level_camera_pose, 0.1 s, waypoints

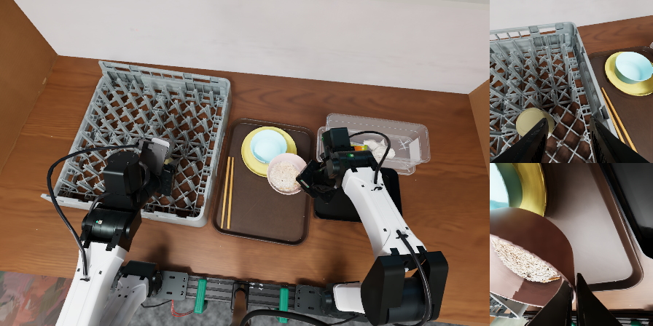R 175 773 233, -32 94 8, 72 30 -63, 4. L -177 667 271, 27 59 76, 94 1 -34, 37. Camera 899, 2 93 37, 100 -2 0
R544693308468594508572530437004 L456667318527559576594501466037

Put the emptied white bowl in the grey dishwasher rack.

R543688318472593523590534473000 L456667318526559577594502467036
